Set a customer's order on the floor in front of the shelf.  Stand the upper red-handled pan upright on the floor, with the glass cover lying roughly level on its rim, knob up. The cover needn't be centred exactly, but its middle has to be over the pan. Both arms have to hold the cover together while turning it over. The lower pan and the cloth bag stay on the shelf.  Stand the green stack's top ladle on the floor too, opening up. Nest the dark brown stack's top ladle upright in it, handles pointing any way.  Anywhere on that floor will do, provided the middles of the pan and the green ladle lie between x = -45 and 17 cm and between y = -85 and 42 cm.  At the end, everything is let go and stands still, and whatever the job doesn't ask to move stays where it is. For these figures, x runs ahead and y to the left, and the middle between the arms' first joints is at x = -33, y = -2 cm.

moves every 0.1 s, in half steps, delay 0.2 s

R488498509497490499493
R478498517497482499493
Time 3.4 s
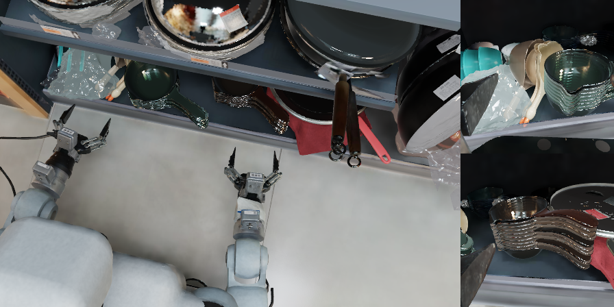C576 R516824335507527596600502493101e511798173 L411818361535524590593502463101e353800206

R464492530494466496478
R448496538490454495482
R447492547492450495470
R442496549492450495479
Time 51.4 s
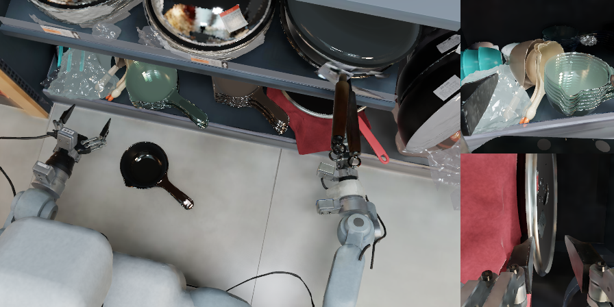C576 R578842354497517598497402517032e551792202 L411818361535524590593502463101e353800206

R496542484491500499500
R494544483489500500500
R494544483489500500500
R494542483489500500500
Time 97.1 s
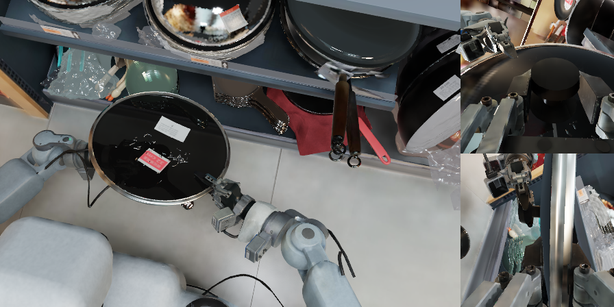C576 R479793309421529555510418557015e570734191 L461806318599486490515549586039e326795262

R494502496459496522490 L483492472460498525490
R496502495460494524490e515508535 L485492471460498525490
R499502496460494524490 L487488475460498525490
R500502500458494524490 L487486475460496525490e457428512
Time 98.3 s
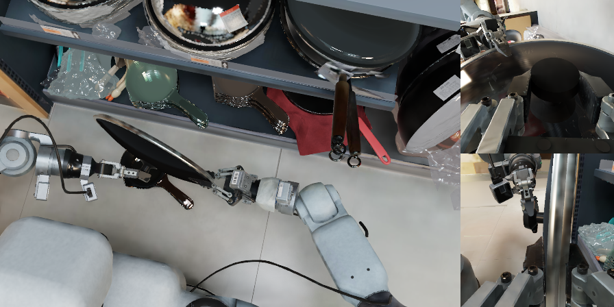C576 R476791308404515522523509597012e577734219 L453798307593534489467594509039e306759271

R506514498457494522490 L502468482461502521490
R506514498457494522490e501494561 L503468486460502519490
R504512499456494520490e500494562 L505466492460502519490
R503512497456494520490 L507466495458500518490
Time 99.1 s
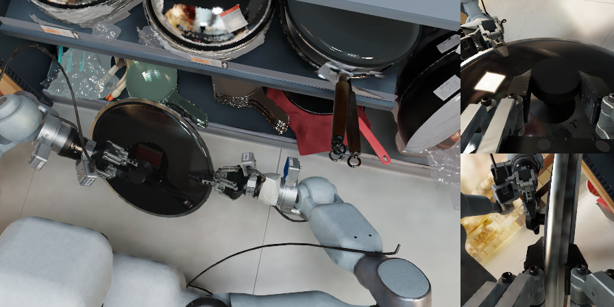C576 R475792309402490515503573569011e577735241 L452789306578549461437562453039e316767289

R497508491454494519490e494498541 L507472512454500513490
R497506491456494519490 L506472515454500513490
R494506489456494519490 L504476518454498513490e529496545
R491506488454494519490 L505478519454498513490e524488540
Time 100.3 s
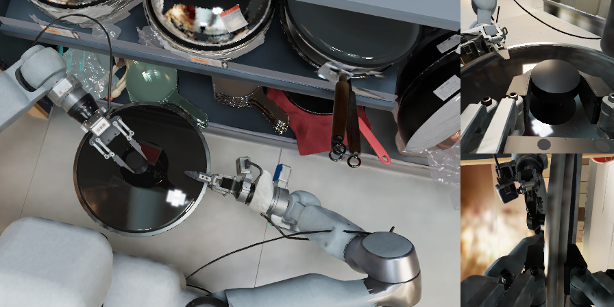C576 R473794311406477525478597507011e575737251 L452783312568529433429503429039e328769307

R500496487 L505492509
R500496487 L505492509
R500496487 L505492509
R500496487 L505494507
R500496487 L505494507
R500496487 L505494507
R500496487 L505494507
R498496488 L505494507
R498496488 L505494507
R500496487501496502540 L505494507
R500496487501496502540 L505494507
R501498491499496503540 L501492502
R504500494499498503526 L499492496
R504502494501498502514 L500492496
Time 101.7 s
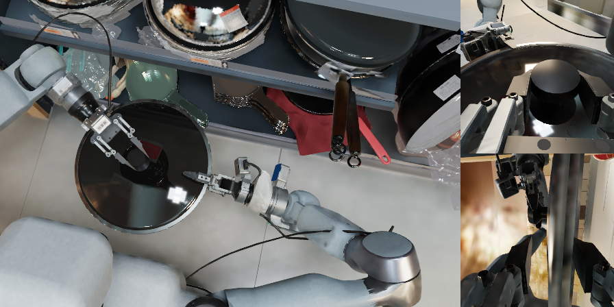C576 R472793310406477523478597507048e575737251 L452783314570529435431503428039e328769307

R505502496500500500506 L500492496
R505502496 L501492497
R507500495 L499494498
R504502494 L499494498
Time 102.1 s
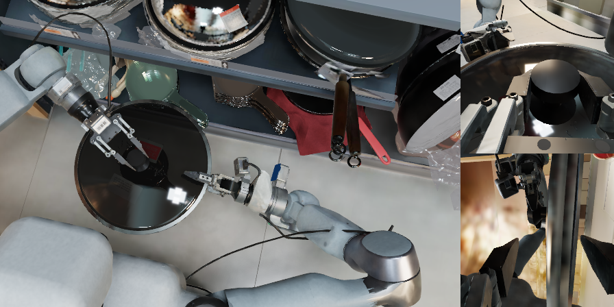C576 R472793310406477524478597507061e575736251 L452783314570529434431503428039e328768307

R504502494 L501494497
R527502488500502494500 L501494497
R549504484498506488500 L499494498
R583504478497516480500 L499494498
R605504472498520471500 L501494497
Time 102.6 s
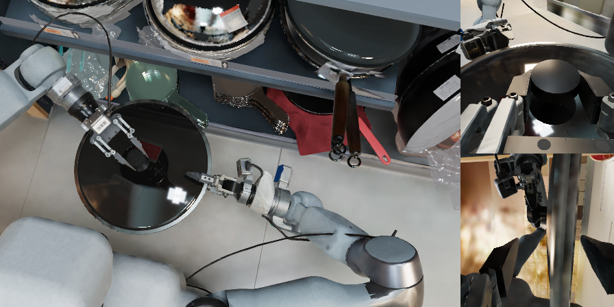C576 R479794308405484528485599506061e576735236 L452783314570529434431503428039e328768307

R614508475505522466500 L501494497
R612508480511520462500 L499494498
R602522492526518456496 L499494498
R589528505541514451500 L501494497
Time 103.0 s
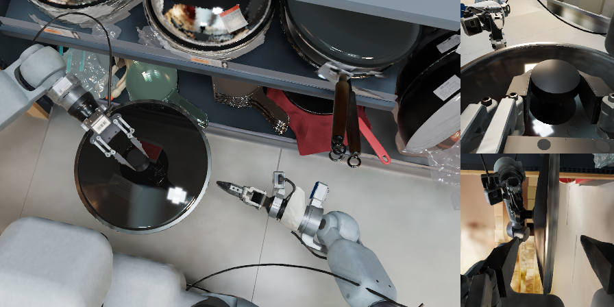C576 R497797303408506539510599508061e575735208 L452783314570529434431503428039e328768307

R585538505543510448493 L501494497
R587540504542512446495 L501494497
R586542502540512447493 L501494497
R581540500541510449495e470508454 L499494498
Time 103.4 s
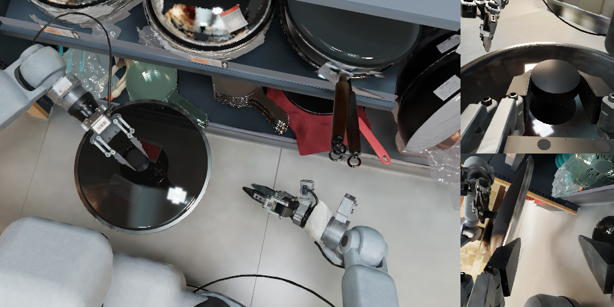C576 R517806305421528554552578536054e566743186 L452783314570529434431503428039e328768307

R579542500540508447492e473506463 L499494498
R580548498537506446494 L499496498
R582548502536506446492
R585550505536506446495
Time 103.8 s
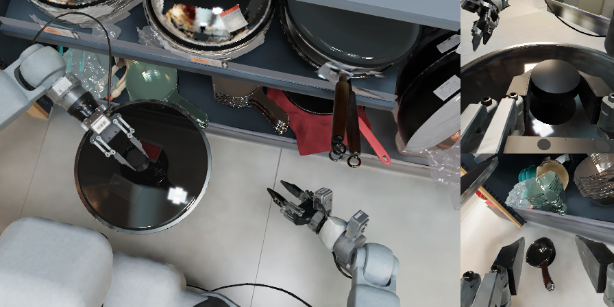C576 R531813307436537567576543549047e561745178 L452783314570529434431503428039e328768307

R584552507535504444495
R584554509532502443500
R583554512530500442500
R587556515530500442500e494542507
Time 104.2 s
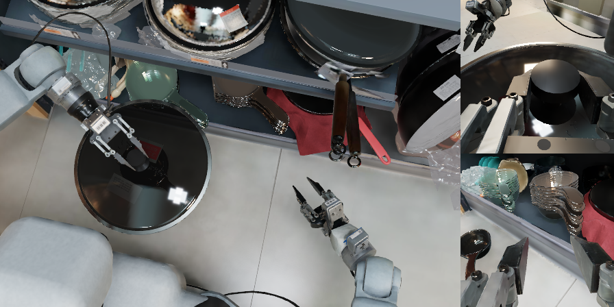C576 R548821311455539580586494551041e558750175 L452782314570529434431503428039e328768307

R586558519527500441500e494556513
R590560524527500441500
R590558529526500439500
R591562528522500439500
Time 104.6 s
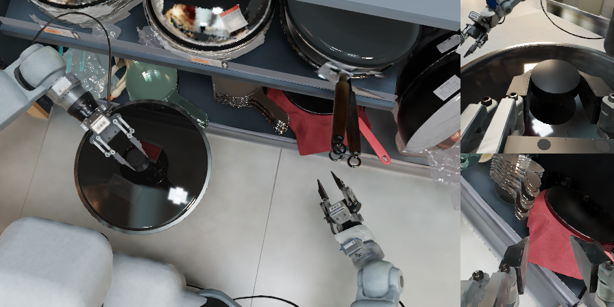C576 R568831319474533591569441541041e556762179 L452782314570529434431503428039e328768307

R590562530522500439500
R592560536524500438500e475604554
R583564546521502443500
R577562552520502446500
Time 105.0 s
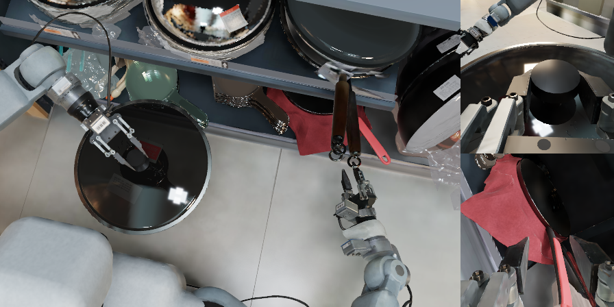C576 R586839328487522597534409526041e554778189 L452782314570529434431503428039e328768307

R556556565517502453495e506556596
R544556573513502459495e517536603
R523552556505500468495
R519544534501502480500
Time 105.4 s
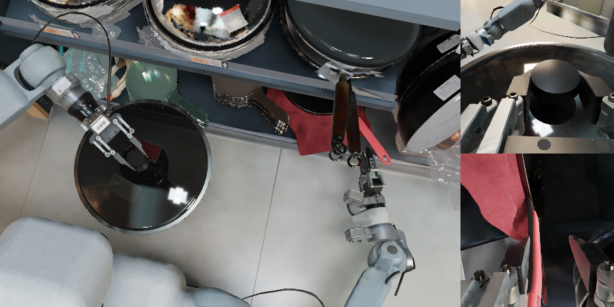C576 R595844342492509599502400510037e552791203 L452782314570529434431503428039e328768307

R512538508495502491500
R507530497492502496500e509494507
R504526492493500498500e509490501
R500526494492498496500
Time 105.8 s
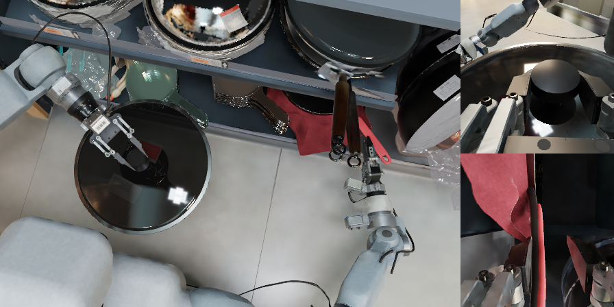C576 R597846346494507600497400507035e553793211 L452782314570529434431503428039e328768307

R502526493493500498500
R503526490493500498500
R503526490493500498500
R501526491493500498500
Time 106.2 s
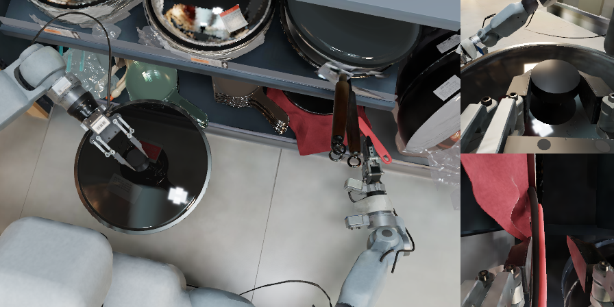C576 R597846346493507600497400507035e554793211 L452782314570529434431503428039e328768307

R501526491493500498500
R501526491493500498500
R501526491493500498500
R501526491493500498500
R502526493493500498500
R500520496493500498500
R499510498
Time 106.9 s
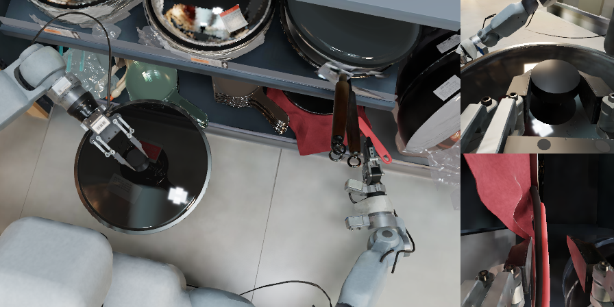C576 R597848346493509599497400509035e554793211 L452782314570529434431503428039e328768307

R499506498
R501506497
R503506497
R503506497
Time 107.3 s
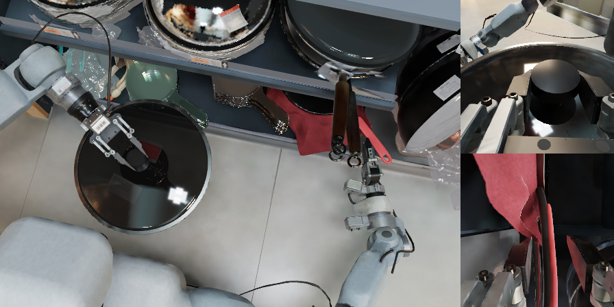C576 R597849346493510599496401510035e554793211 L452782314570529434431503428039e328768307

R503506497
R503506497
R503506497
R501506497
R501504497
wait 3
R495502517
